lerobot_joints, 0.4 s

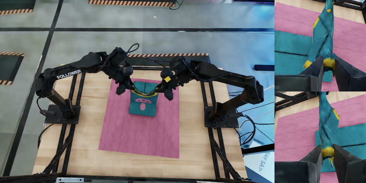R joints -15 82 82 -46 -17 6, 56 -70 295, -10 72 -69, 95 -13 -28, 12. L joints 22 90 91 -52 27 7, 68 53 294, -23 -68 -70, -96 4 27, 12. Camera -304 27 1034, 43 0 -90, 2 -100 0
{"right_j1.pos": -15.4, "right_j2.pos": 81.7, "right_j3.pos": 81.8, "right_j4.pos": -46.0, "right_j5.pos": -16.7, "right_j6.pos": 5.9, "right_grip.pos": 15, "left_j1.pos": 21.7, "left_j2.pos": 89.5, "left_j3.pos": 90.9, "left_j4.pos": -52.4, "left_j5.pos": 27.3, "left_j6.pos": 7.0, "left_grip.pos": 15}

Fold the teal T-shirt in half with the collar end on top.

{"right_j1.pos": -19.2, "right_j2.pos": 81.6, "right_j3.pos": 78.5, "right_j4.pos": -43.0, "right_j5.pos": -20.5, "right_j6.pos": 3.8, "right_grip.pos": 0, "left_j1.pos": 24.9, "left_j2.pos": 90.8, "left_j3.pos": 88.9, "left_j4.pos": -50.2, "left_j5.pos": 30.5, "left_j6.pos": 9.3, "left_grip.pos": 0}
